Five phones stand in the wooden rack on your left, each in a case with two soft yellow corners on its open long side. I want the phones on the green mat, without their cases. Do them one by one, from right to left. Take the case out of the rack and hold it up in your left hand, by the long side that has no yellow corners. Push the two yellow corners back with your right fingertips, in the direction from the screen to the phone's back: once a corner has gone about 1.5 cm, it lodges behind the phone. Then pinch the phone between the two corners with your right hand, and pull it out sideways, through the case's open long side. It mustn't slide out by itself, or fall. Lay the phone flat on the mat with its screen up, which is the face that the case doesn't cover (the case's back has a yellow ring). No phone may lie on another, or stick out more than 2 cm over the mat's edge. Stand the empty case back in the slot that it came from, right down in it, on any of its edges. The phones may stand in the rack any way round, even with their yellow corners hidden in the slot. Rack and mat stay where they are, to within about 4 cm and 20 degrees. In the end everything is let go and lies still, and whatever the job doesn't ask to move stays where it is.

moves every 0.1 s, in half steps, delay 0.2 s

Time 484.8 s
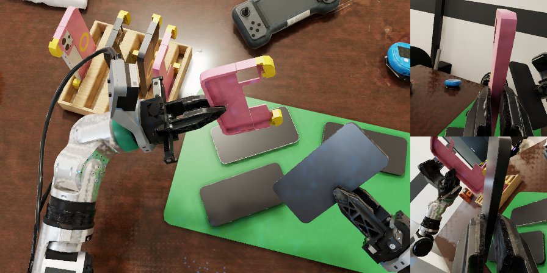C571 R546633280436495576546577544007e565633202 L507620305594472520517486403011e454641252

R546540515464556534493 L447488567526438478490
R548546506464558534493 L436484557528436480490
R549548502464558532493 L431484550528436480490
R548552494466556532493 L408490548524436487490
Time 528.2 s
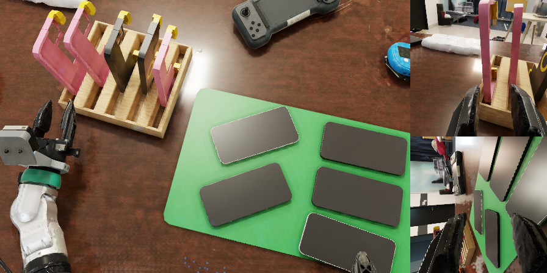C571 R556652256514534593502594465045e542621171 L441656320509497600599495490034e454647234

R504498501 L498496500
R504498501
hold
L500504498
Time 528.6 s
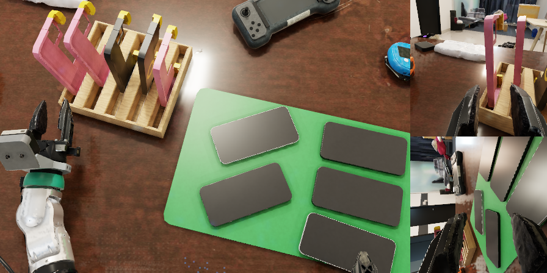C571 R556652256514534593502594465045e542621171 L440653319503495600600496497034e456647232

hold
hold
hold
hold
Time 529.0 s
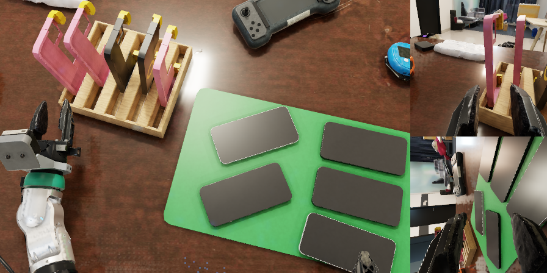C571 R556652256514534593501594466045e542621171 L440654319503495600600496497034e456648231

hold
hold
hold
hold
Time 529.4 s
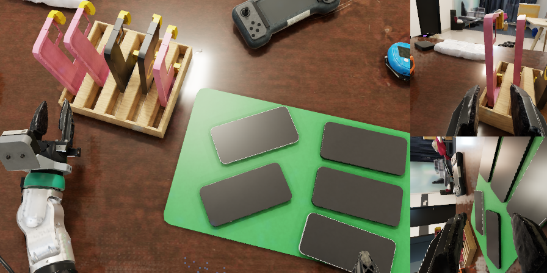C571 R556652256514534593501594466045e543621171 L440654319503495600600496497034e456648231

hold
hold
hold
hold
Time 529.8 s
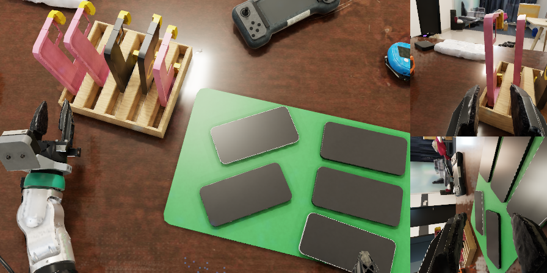C571 R556652256514534593501594466045e543621171 L440654319502495600600496497034e456648231

hold
hold
hold
hold
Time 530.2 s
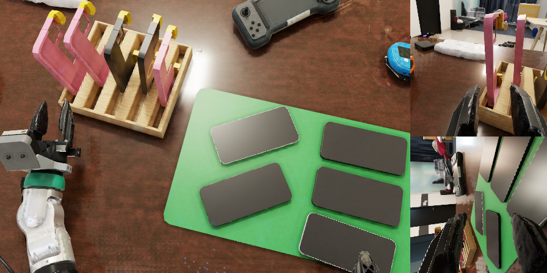C571 R556652256514534593501594466045e543621171 L440654319502495600600496497034e456648231

done
